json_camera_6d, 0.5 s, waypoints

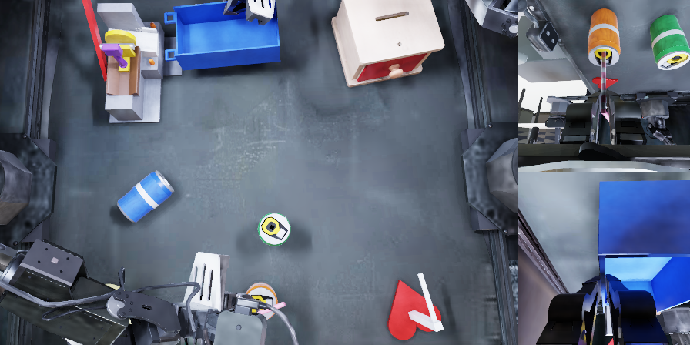R -56 -295 717, -59 19 79, 5 98 -19, 3. L -3 193 558, 69 20 70, 10 -98 18, 3. Camera 744, 0 -18 -98
{"right": {"position": [-0.056, -0.295, 0.717], "rotation": [0.809, 0.071, 0.584, 0.053, 0.980, -0.192], "gripper": 0.003}, "left": {"position": [-0.003, 0.193, 0.558], "rotation": [-0.721, 0.051, 0.691, 0.104, -0.978, 0.180], "gripper": 0.003}}

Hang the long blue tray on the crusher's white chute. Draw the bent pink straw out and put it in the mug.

{"right": {"position": [-0.096, -0.294, 0.719], "rotation": [0.827, 0.095, 0.554, 0.003, 0.985, -0.173], "gripper": 0.000}, "left": {"position": [-0.024, 0.190, 0.513], "rotation": [-0.727, 0.059, 0.684, 0.106, -0.975, 0.197], "gripper": 0.000}}
